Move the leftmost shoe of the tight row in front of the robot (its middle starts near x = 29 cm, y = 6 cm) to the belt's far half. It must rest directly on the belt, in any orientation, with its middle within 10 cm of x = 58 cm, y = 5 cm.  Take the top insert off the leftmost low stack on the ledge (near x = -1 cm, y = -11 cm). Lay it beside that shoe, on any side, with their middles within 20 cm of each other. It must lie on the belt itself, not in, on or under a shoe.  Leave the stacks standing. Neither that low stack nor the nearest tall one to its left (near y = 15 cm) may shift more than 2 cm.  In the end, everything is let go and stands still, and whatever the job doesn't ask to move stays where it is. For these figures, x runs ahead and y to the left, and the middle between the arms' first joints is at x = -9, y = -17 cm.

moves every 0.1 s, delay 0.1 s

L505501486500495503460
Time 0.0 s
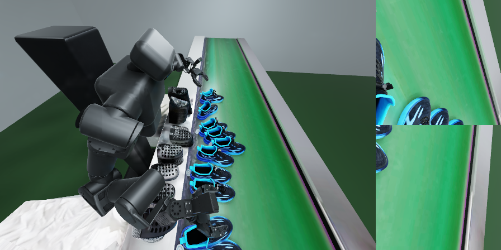C549 R535647269579560512513503401108e414633290 L540644489567557453441502419108e425609471

L509503472501490507460
L509503466501492507460
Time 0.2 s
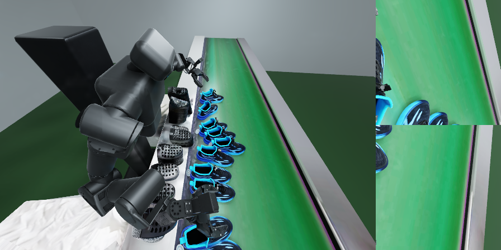C549 R535647269579560512513503401108e414633290 L542645485568560459448500414087e424609470

L507503465501492507460
L507505464500489507462
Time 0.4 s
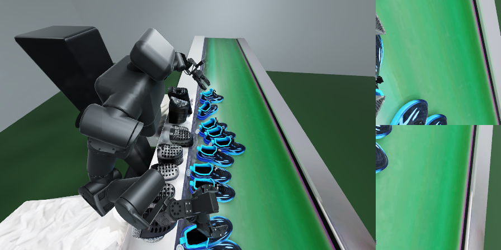C549 R535647269579560512513503401108e414633290 L543646479567565464454498411062e424610469

L507502466500491506472
L506502466500491506485
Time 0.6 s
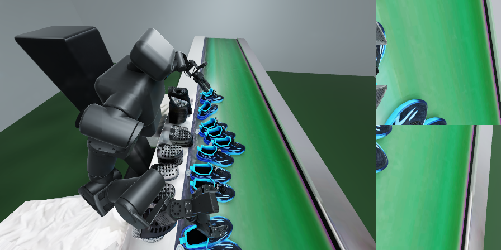C549 R535647269579560512513503401108e414633290 L544647472567568469462496408038e426612468

L505503465501490507495
L505501466501492505500
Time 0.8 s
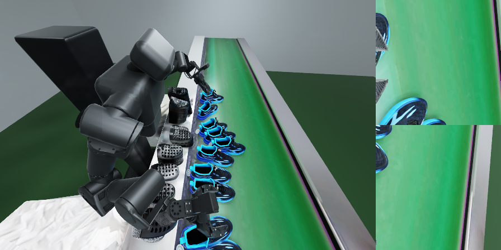C549 R535647269579560512513503401108e414633290 L544649466564572476470495405034e430616467

L505501466500492505500
L503504464500489506500
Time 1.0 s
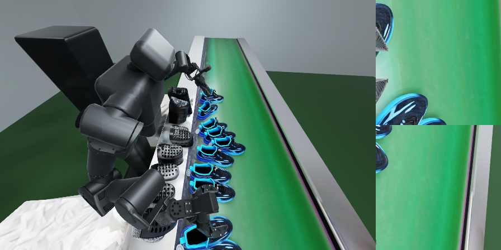C549 R535647269579560512513503401108e414633290 L545650460563575480476494403034e435620466

L503501469501491505500
L497503472502487508500e514477529
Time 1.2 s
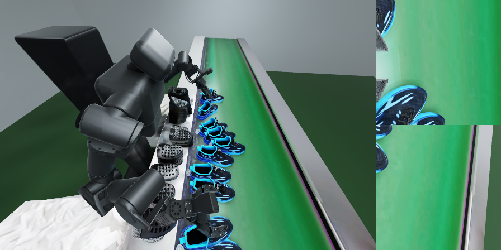C549 R535647269579560512513503401108e414633290 L546651455562576482479494402034e438620467

L493504463501484510500e511466536
L489506462500484512500e509463536
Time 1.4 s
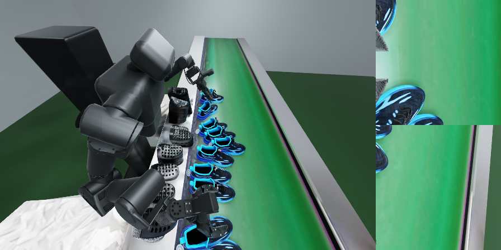C549 R535647269579560512513503401108e414633290 L548650450563576486483495402034e440617471

L480513459500481516500e512465534
L474519458500479519500e518469529
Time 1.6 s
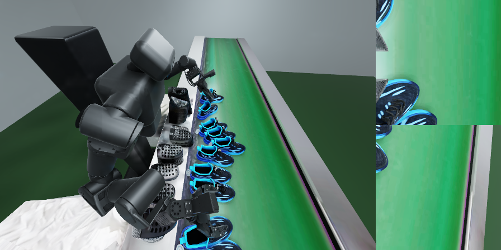C549 R535647269579560512513503401108e414633290 L548649444562578490491495401034e441613475

L472522462500482518500e520476523
L470523462501485517500e523482518
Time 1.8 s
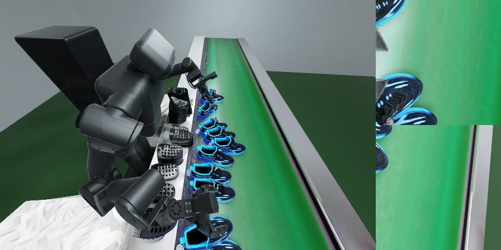C549 R535647269579560512513503401108e414633290 L544652438554584499507495400034e445609479

L476518464501490512500
L485511468500492508500
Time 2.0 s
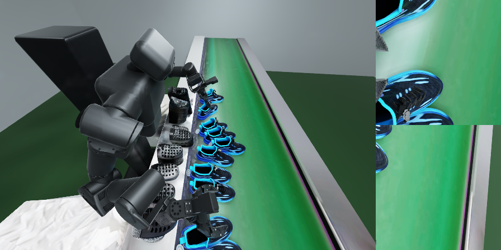C549 R535647269579560512513503401108e414633290 L539656432546589505516497401034e449607481

L492506479499496504500e520488510
L494504484500497503500e520482513
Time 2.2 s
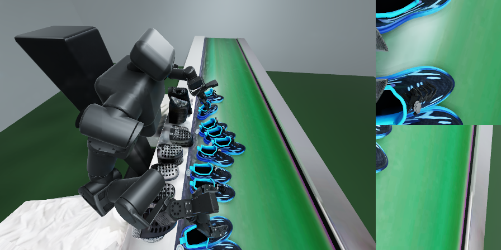C549 R535647269579560512513503401108e414633290 L538658426543590505520496402034e454605483

L491506488502496504500
L491506485500497504500
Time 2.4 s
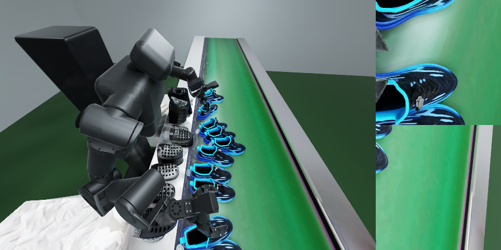C549 R535647269579560512513503401108e414633290 L536659425540591508523499403034e457604484

L495503487499497502500e517493504
L496502489500497502500e518487507
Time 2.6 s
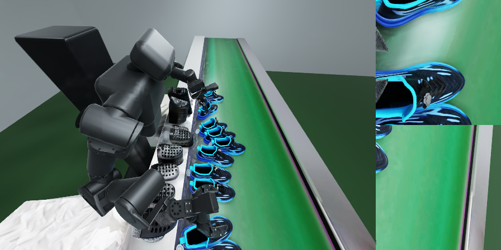C549 R535647269579560512513503401108e414633290 L535660422538592508526498404034e460603484

L496502493
L497502493500499501500
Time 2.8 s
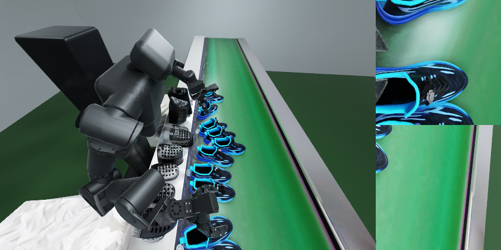C549 R535647269579560512513503401108e414633290 L534660421537592510527499404034e463602485

L497502495e515487505
L497502495501499501500e517486506
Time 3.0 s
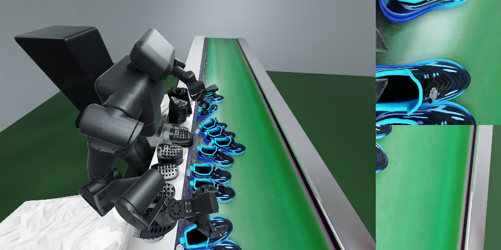C549 R535647269579560512513503401108e414633290 L533661420536593510529499404034e466600486

L497501495501499502500
L498501495
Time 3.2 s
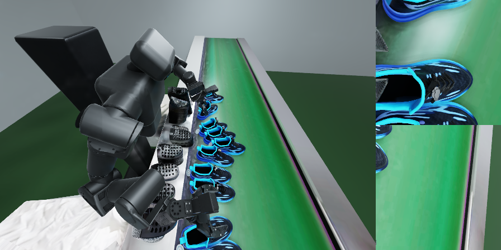C549 R535647269579560512513503401108e414633290 L532661419535593511530500404034e469598487

L499500498
Le504495502
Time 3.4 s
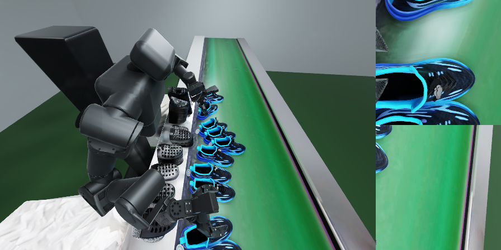C549 R535647269579560512513503401108e414633290 L532661418534593511530500404034e470597487

hold
hold
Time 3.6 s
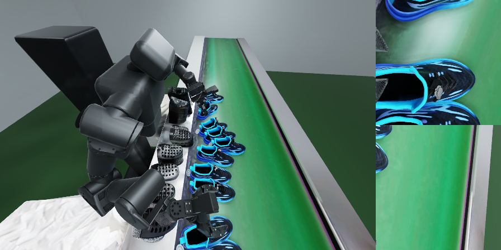C549 R535647269579560512513503401108e414633290 L532661418535593511530500405034e470597487

hold
hold
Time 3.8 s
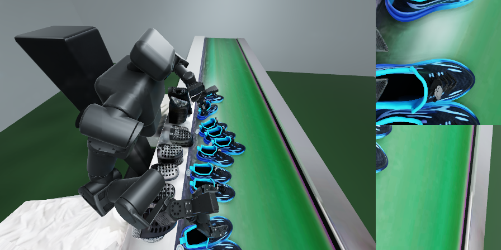C549 R535647269579560512513503401108e414633290 L532661418535593511530500404034e470597487

L505514498500498500500
L509529497500497500500
L507533496
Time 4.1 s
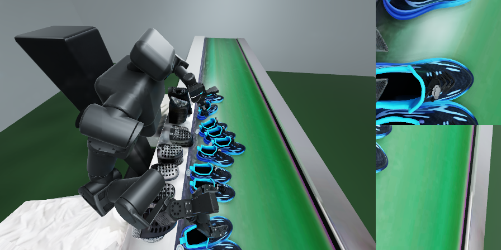C549 R535647269579560512513503401108e414633290 L534666418535593512532500405034e470601485

L507533497499498500500e502513492
L507535499e503511493
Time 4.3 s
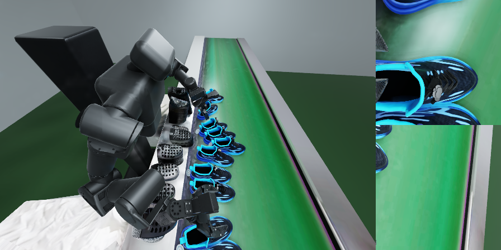C549 R535647269579560512513503401108e414633290 L536672417535593511533499405034e470605483

L504529501
L504529501
